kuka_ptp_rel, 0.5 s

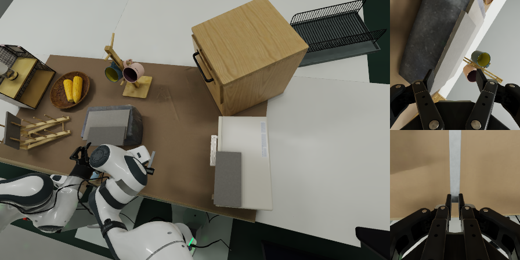R joints 69 -46 -40 -158 -30 115 57, 291 -223 105, 1 -1 -100, -5 -100 1, 14. L joints -71 -12 -3 -144 73 112 117, 340 23 170, 88 18 -43, 29 50 81, 70. Camera 255 -583 921, 30 20 -93, 20 -97 -15

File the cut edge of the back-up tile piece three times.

R: PTP_REL {A1 2.34, A2 1.37, A3 -0.86, A4 6.71, A5 0.94, A6 -4.41, A7 -3.86}
R: GRIP(0.0)
L: PTP_REL {A1 1.15, A2 -2.95, A3 6.18, A4 3.22, A5 -13.84, A6 6.91, A7 2.12}
L: GRIP(70.4)
